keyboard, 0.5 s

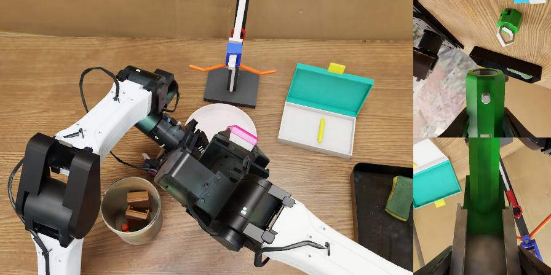R 65 586 293, 22 48 85, -87 -31 40, 48. L 19 713 296, 76 49 -43, 28 36 89, 24. Camera 867, 1 89 46, 100 -1 0

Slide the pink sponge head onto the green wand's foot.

R> a1 f12 w6 x3 L> x24
